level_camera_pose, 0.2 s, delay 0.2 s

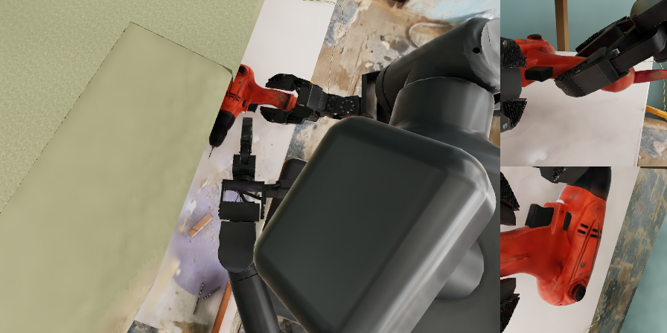R 42 779 352, -80 49 35, 23 -29 93, 54. L -6 771 268, 6 30 95, -1 95 -30, 0. Camera 845, 0 98 20, 100 0 0
R510695338420549535523471593054 L498693317506530595499595470000

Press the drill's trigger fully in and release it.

R510695338420549535523471593013 L500693319507531595500595469000
